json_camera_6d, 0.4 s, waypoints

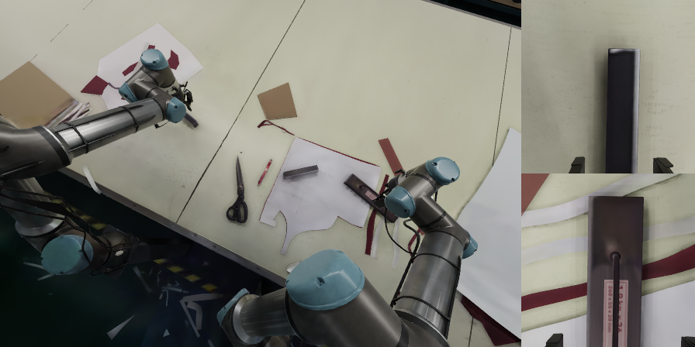R 485 85 850, 0 31 95, -69 69 -22, 88. L -358 -285 988, 0 31 95, 64 -73 23, 56. Camera 920, 0 -31 -95
{"right": {"position": [0.485, 0.085, 0.850], "rotation": [0.723, 0.659, -0.209, -0.691, 0.687, -0.225], "gripper": 0.088}, "left": {"position": [-0.358, -0.285, 0.988], "rotation": [-0.765, -0.613, 0.197, 0.644, -0.728, 0.235], "gripper": 0.056}}

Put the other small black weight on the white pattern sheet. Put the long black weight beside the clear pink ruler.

{"right": {"position": [0.488, 0.105, 0.918], "rotation": [0.729, 0.653, -0.206, -0.684, 0.692, -0.228], "gripper": 0.088}, "left": {"position": [-0.372, -0.289, 1.035], "rotation": [-0.764, -0.615, 0.198, 0.646, -0.726, 0.236], "gripper": 0.056}}
